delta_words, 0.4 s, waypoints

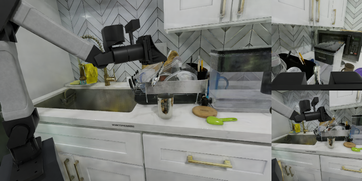R 104 57 529, 94 -6 33, 32 -5 -94, 9. Camera 543, -3 32 95, 100 8 0

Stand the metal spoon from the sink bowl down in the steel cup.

R right 15 down 11 near 3 tipaway 4 ccw 2 tipright 4 close 9
